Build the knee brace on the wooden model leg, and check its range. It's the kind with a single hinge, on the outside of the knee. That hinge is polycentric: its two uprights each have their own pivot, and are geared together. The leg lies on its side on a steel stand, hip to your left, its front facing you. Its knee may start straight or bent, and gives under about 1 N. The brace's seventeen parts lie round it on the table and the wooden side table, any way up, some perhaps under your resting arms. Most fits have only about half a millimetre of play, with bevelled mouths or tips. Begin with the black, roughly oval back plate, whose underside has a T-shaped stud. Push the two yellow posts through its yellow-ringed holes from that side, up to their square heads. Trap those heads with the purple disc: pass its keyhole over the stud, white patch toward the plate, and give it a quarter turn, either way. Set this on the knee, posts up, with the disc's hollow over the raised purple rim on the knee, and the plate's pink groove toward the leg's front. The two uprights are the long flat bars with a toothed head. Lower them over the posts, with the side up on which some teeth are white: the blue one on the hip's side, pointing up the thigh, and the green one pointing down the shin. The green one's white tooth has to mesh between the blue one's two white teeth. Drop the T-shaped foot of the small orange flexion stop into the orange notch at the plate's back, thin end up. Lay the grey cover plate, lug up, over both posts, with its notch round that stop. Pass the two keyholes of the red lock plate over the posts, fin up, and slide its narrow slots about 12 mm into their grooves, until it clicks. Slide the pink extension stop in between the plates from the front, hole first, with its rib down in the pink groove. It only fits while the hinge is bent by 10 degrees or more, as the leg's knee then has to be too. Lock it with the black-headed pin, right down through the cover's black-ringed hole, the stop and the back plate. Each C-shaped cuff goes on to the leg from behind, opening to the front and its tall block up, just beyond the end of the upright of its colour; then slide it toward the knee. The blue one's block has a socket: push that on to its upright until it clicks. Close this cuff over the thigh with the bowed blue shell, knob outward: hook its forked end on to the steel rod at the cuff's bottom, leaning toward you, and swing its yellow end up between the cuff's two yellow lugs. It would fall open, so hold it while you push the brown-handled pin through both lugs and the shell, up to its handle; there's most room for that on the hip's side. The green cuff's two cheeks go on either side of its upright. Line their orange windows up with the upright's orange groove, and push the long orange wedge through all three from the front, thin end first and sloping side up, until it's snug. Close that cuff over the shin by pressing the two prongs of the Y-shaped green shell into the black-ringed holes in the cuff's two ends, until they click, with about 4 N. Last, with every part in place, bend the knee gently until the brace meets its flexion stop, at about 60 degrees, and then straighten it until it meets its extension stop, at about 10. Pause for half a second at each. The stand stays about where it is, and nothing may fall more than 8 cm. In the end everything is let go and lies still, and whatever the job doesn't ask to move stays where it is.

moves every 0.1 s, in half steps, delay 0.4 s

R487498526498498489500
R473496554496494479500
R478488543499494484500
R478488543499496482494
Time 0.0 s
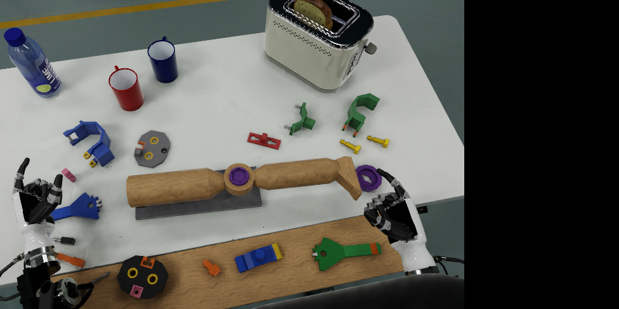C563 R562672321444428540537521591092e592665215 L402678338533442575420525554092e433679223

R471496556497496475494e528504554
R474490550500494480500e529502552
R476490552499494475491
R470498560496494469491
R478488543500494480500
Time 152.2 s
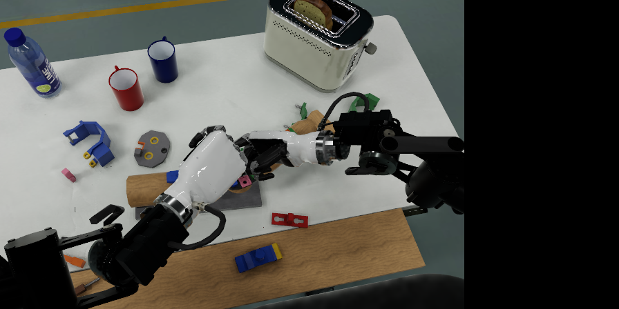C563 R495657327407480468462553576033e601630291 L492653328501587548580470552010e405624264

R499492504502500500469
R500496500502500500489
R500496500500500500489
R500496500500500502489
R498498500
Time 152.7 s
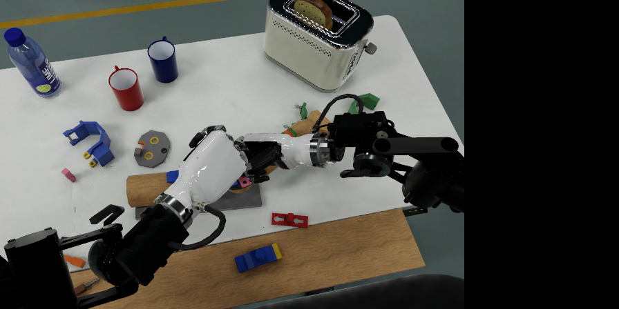C563 R493657326408480467462554575014e600629292 L492653328501587549580470552010e405623264

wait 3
L500502500498500500521
L500502500498500500521
L500502500500500500512
R500506498 L502496502
R502506498 L502496500
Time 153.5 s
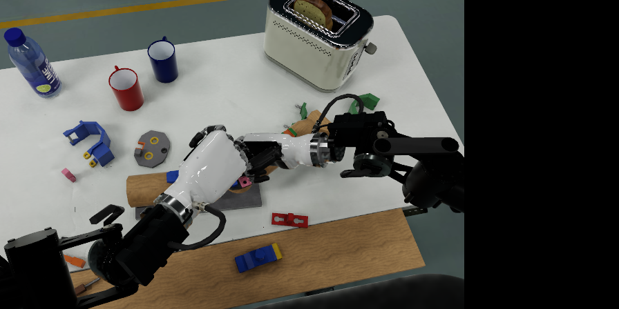C563 R493657326408480468462554575014e600629292 L492653328501587548580470552012e405623264

L502496500
hold
hold
hold
hold
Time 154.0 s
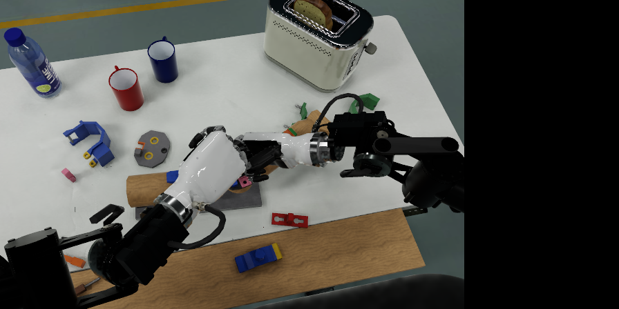C563 R493657326408479467461553575014e601630291 L492653328501588548580470552021e405623264

R500500502507502503490 L500478488
R500500502513506507490 L500460480500502500500
R498500498511506508490 L500458480
R498502498507504505490 L498474487500502500500
R498500500515508509490 L497484493496516501500
R498498502524512515490 L495486495489528502500
R500502498525512517490 L487482506491528502500
R500506498523512517490 L491484506491528502500
R498506498523514517490 L491488506491528502500
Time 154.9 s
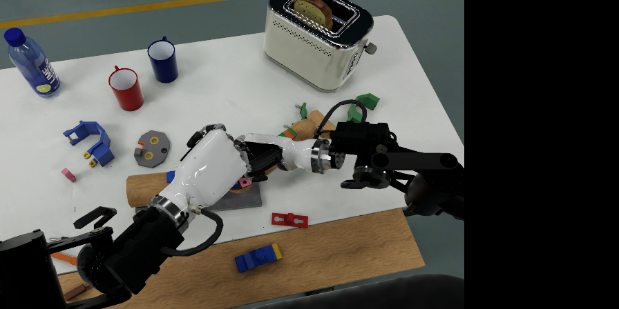C563 R493657327407478470463541583014e602632289 L493646323505589546584471547022e403619262

R496504497525514517490 L491488504491528502500
R497502495518508514490 L493498507494518501500
R497502495511506508490 L496506509496510499500
R498500500509506508490 L501514504496510501500
R496498497511504508490 L501516504498508502500
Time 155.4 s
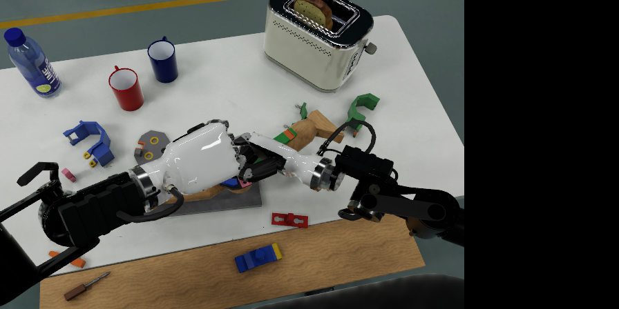C563 R493657328408471475471513595014e604639285 L492643323515593535594476523022e400614258

R498500498511506506490 L503514505498508500500
R498500500513508509490 L502510502
R496500497516508513490 L500506500
R498502498511504508490
R498504498
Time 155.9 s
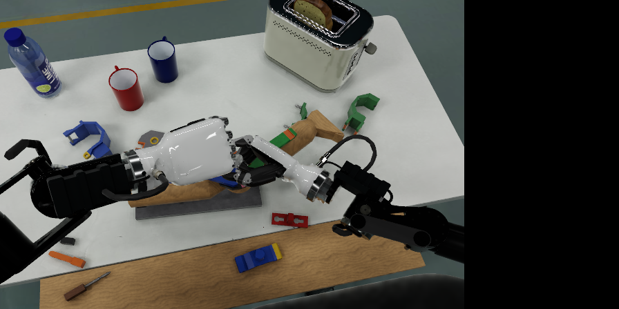C563 R493658328408468477476501597014e603644282 L492645324518593532596477515022e401614259

hold
hold
R498496498
R498496498
hold
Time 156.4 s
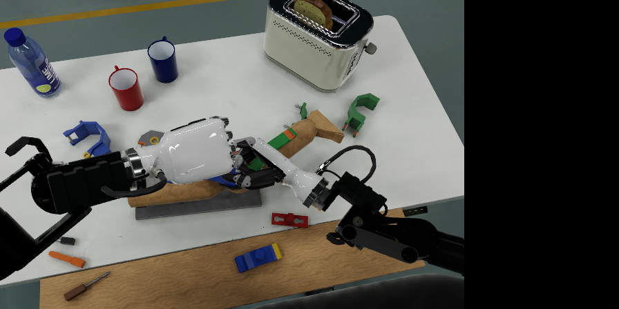C563 R493658327409465478479493598014e602647280 L492645325518593531596477515022e402615260

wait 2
L503512505500500502500
L505520507
L505520507502500502500
L501512504
L501510504
L503512507
L503514505502500500500e504490503
L503514505e504486503
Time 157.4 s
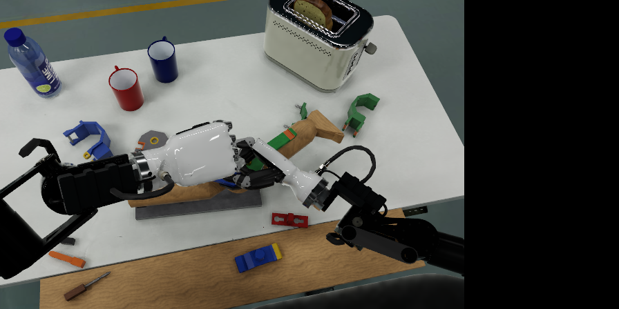C563 R492658327409465478479493597014e602647280 L493649325516593532597479514022e402615261

L501510506
L499504506502498502500
L500500502502498502475
L500498500500500500475
L500498502500500500492
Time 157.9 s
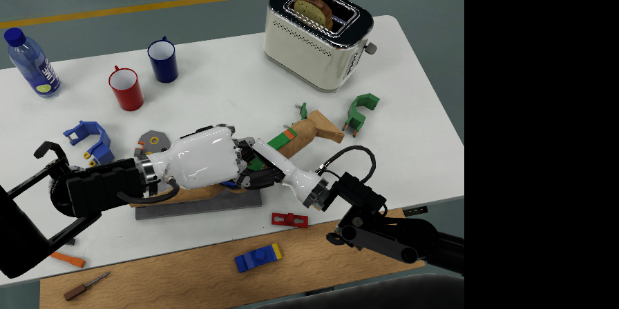C563 R492658327409465478479493597014e602647280 L493653326516593532597479514022e403615261

L500498502500500500492
L500498502500500500492
hold
hold
hold
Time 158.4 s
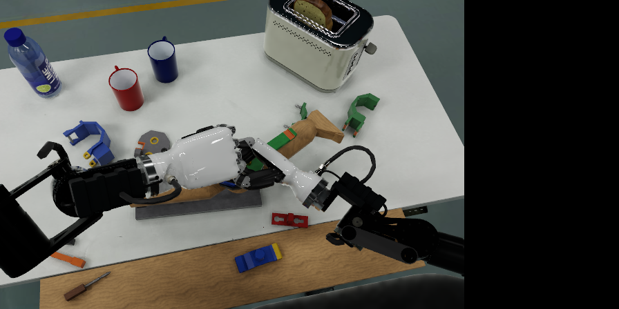C563 R492658327409465477479492597014e602647280 L493653327515593533597480514011e403615262

hold
R500502500498500500520
R500502500498500500520
R500502500500500500512
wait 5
R500500498
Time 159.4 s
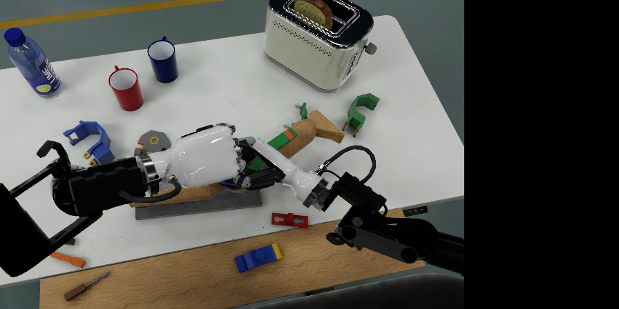C563 R492658327409464478479493597025e603647280 L493653327515593533597479514011e403615262

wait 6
R529508508
R556516515500502500500
R550518518
R548498515502510500500
R558476517506514503500
R560476517506516501500
R560474515506516501500 L503514515498494502492
R560468515506516501500 L508528532497490506492e524492523
R558472515506516501500 L510534534497492507492e529492528
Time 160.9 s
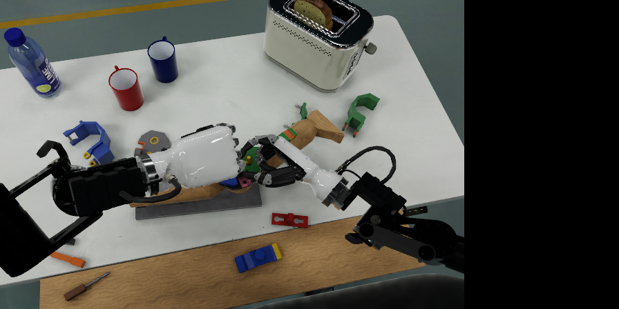C563 R505657330409463482484490598025e609644276 L493653327515593533597479514011e404614263

R558472515506516501500e527486466 L511532541497490507492
R560470515506518501500e525488464 L511538547494486509492
R557480513504516501500 L512540543494488509492
R556476515504516503500 L514540543495490507492
R560470515506516503500 L513542547494488509492
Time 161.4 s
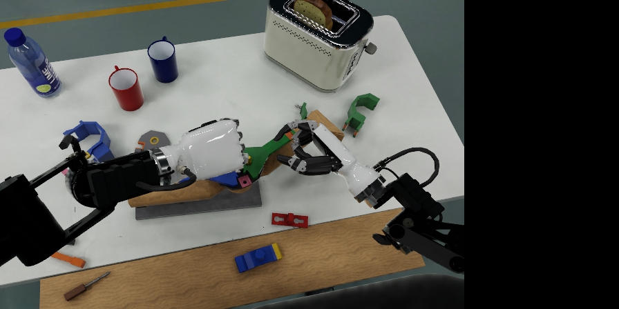C563 R520647335408462492499482598025e617638269 L495659334509594532596484522011e409614267

R557472513506516501500 L512542545494488509492
R556474515506516501500 L509542528497492506492
R558470515506516501500e514490468 L505544515499496504492e524506513
R556472515506516501500e512494468 L502544511497496504492e520504510
R555486510502516500500 L501522506
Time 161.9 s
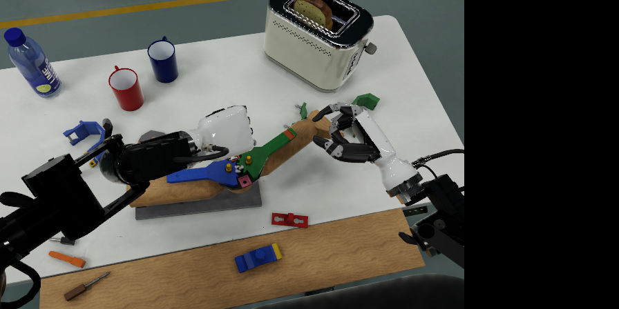C563 R533640338409460503513478597025e622634262 L497668345499596527594492532011e418617274

R556476515504516501500 L504506501
R550478514504514501500
R533486508502510500500e504506480
R526488505502508500500e502514480
R526500505499506504500
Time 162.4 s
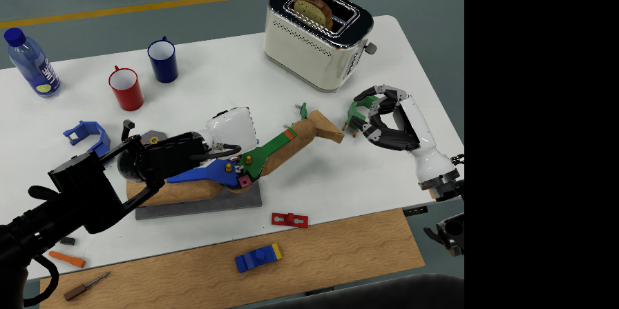C563 R549631342411457515529472592025e626631255 L498676349495596526593495536011e424619277

R523496506500506502500
R519494506500506500500 Le502488500
R515492505502504500500 Le502486500
R513494505502504500500e496518487 L500496502
R513494505e497522485
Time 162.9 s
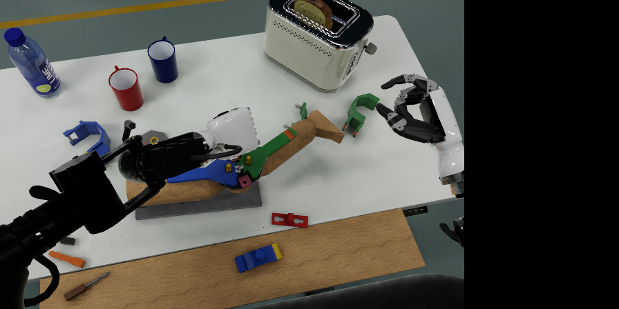C563 R557627344413455520536470588025e627630251 L499677349495596526593495536011e424619277

R512506502497504504500
R512500502
R511496504
R506498503
hold
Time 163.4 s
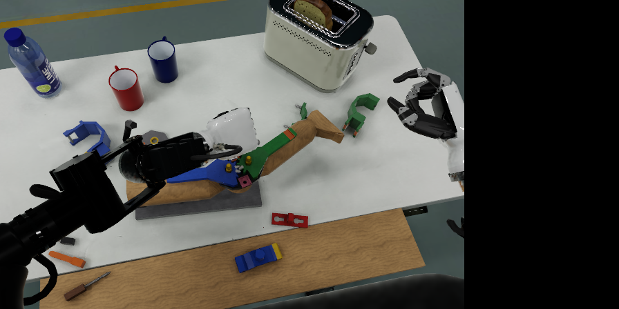C563 R560625345413455522539468587025e627631249 L498677349495596526593495536011e424617277

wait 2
L500506500
L500512500500500502492
L500512498
L500512498
L500514500500500502492
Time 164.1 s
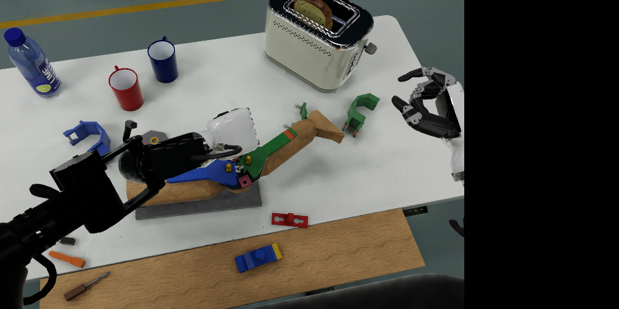C563 R561624345414455522539468586025e627631249 L498677349495596526593495536011e425617277

L500516498
L500514498
L500516498
L502516498
L500512498
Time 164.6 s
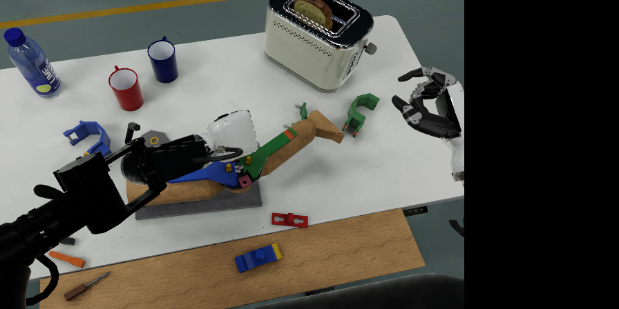C563 R561624346414454522539468586025e627631249 L498679349494596526593496536011e425618278

L500506500
hold
hold
hold
hold
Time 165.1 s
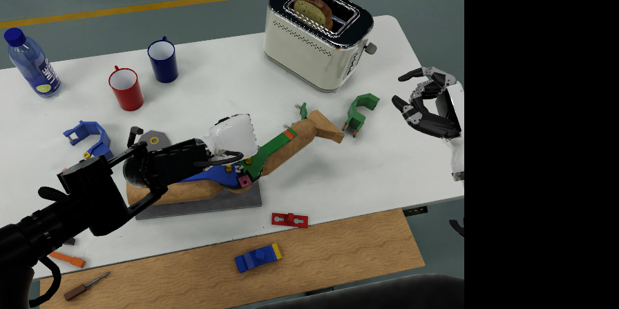C563 R561624346414454522539468586025e627631249 L498682349494596526593496536011e426620278

hold
hold
hold
L500502498498502502520
L500502498498502502520
L500500498500500500512
L500496502
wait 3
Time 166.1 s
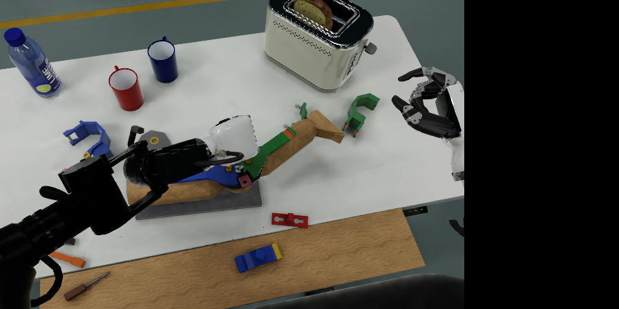C563 R561624346414454522539468586025e627631249 L499682349494596526593497535021e425619278

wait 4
L494470497500496500500
L489440496498494498500
L464454507499484496500
L440490517497472493500
L457506510497480495500
L459512511497482495500
L446514516495474493500
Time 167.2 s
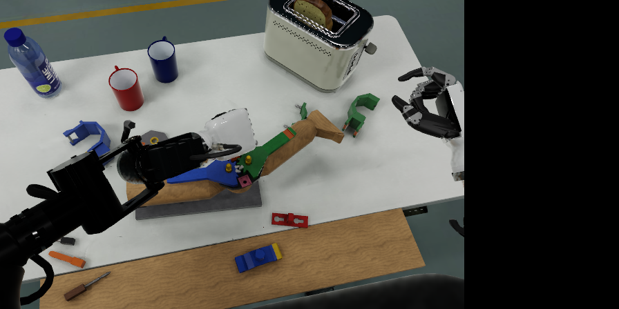C563 R561624346414454522539468586026e627631249 L495674349494597524591495542021e423617276

L453514511494480497500
L457516510496480497500
L446522516495474493500
L455520512495480495500
L455522512497480495500
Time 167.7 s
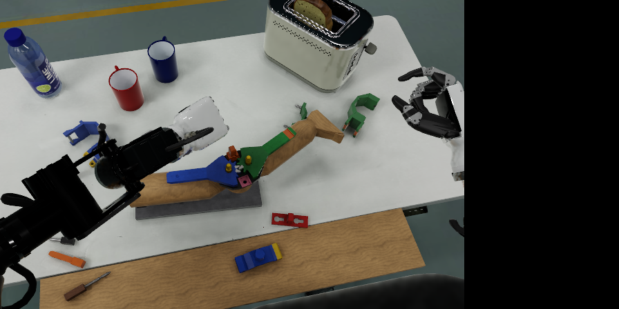C563 R561624346414454522539468586026e627631249 L482677353494598519580493560021e417618273

L448526517497474493500
L453526511495480495500
L457526510495480495500
L446532516495474495500
L453532511496480497500
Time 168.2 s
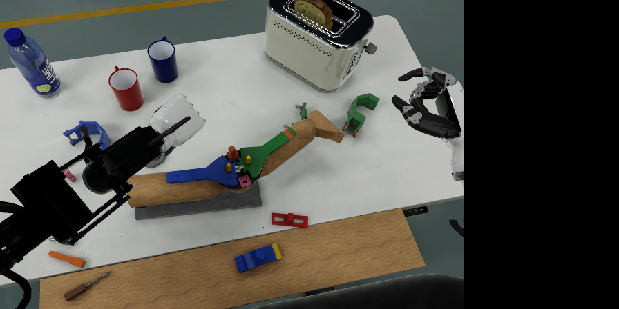C563 R561624346414454522539468586026e627631249 L469681358495599515564491576021e414621272

L457532512497480495500
L452536515495476493500
L457534512497480495500
L461536511497480495500
L461540513497480493500
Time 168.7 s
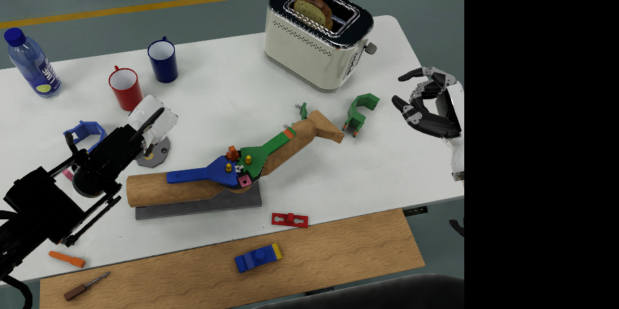C563 R561624346414454522539468586026e627631249 L457688361497599511548492587021e413626270

L465538512497482495500
L478526506496488497500
L489524504498494498500
L493528503498496498500
L496528499
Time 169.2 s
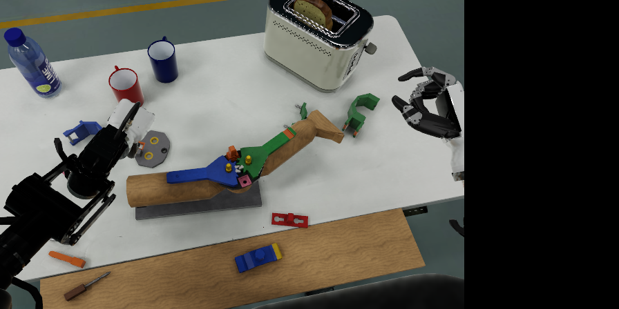C563 R561624346414454522539468586026e627631249 L444697365499600508530493595021e415631270

L498522500498498500500
L498520500
L500518500500498500500e507518497
L498518500
L500518500498498498500
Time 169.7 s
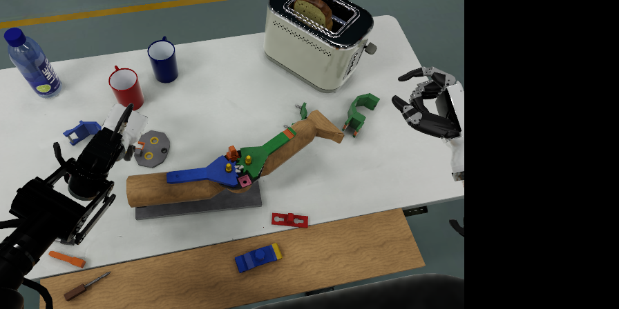C563 R561624346414454522539468586026e627631249 L441702366500600507525493597022e417634271

L500514500
L504508501
L504506499
L504502499
L504502499
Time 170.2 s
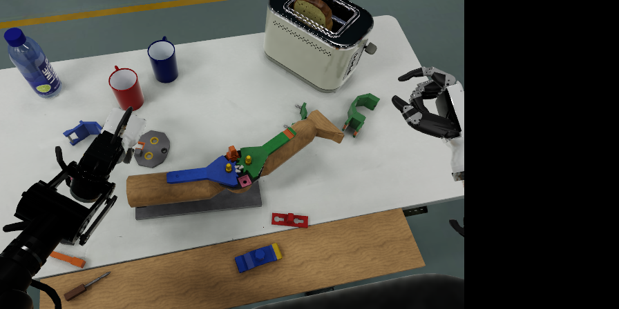C563 R561624346414454522539468586026e627631249 L440706367501600506523494597022e418637271

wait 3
L502508500
L502514500
L500516498
L500516498
L500516500
L500516500
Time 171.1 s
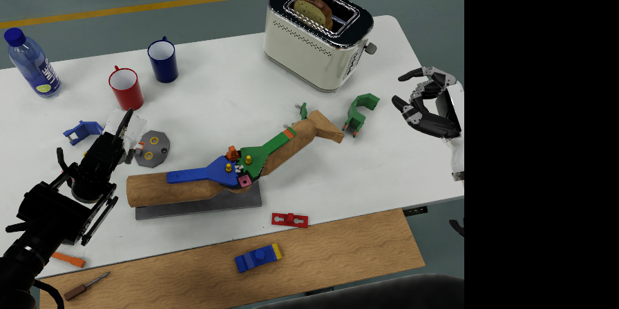C563 R561624346414454522539468586026e627631249 L441707367501600506524493597022e419638271

L500510500
L500512500
L500514500
L500516498
L500516500
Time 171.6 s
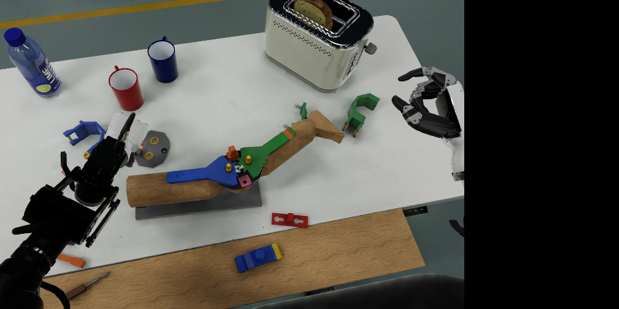C563 R561624346414454522539468586026e627631249 L441711367501600506524494597022e421640271

L500516500
L500512500
L500506500500500500475
L500502500500500500475
L500502498500500500490
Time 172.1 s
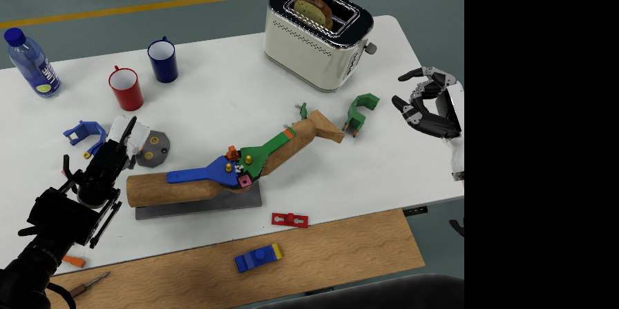C563 R561624346414454522539468586026e627631249 L441714367501600506524493597022e423642272

L500502498500500500490
L500502500500500500490
hold
hold
hold
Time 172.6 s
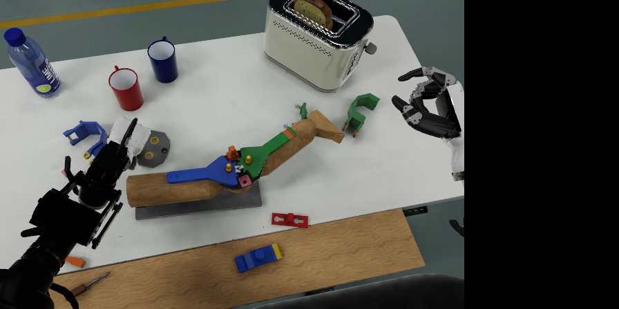C563 R561624346414454522539468586026e627631249 L441715367501600507524493597013e423642272

hold
R486506497500496490500 L503472496
R471510494499490482500 L505442493
R474506495501490486500 L504438501
R476504496501488484509 L511440496502506498490
R472512495500486480509 L521438486500508500490
R471510494500488480506e500490510 L523430486502508500490
